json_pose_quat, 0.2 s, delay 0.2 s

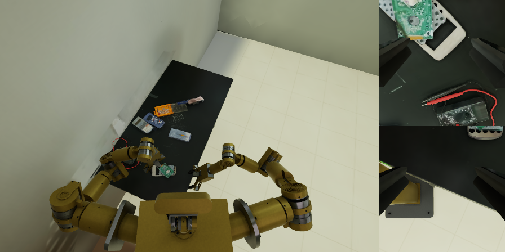R 245 -31 55, 1 50 -86, 100 -2 0, 81. L 332 179 66, 1 1 -100, -68 74 0, 73. Camera -113 -6 1324, 51 -2 -86, -3 -100 1
{"right": {"position": [0.245, -0.031, 0.055], "rotation": [0.182, -0.688, -0.677, -0.188], "gripper": 0.081}, "left": {"position": [0.332, 0.179, 0.066], "rotation": [0.007, -0.362, 0.932, 0.005], "gripper": 0.073}}

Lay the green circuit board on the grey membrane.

{"right": {"gripper": 0.082}, "left": {"position": [0.336, 0.247, 0.086], "rotation": [0.005, -0.367, 0.930, 0.004], "gripper": 0.075}}
